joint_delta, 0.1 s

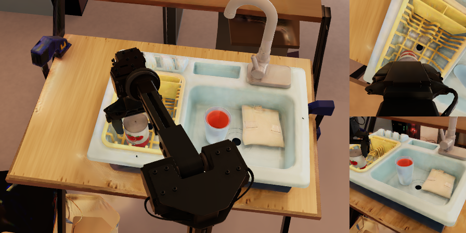R joints 27 0 17 -1 70 1, 269 129 103, 0 1 -100, 42 -91 -1, 51. Camera -160 5 744, 57 7 -82, 12 -99 0

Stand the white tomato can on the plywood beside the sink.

R500507513499484500501
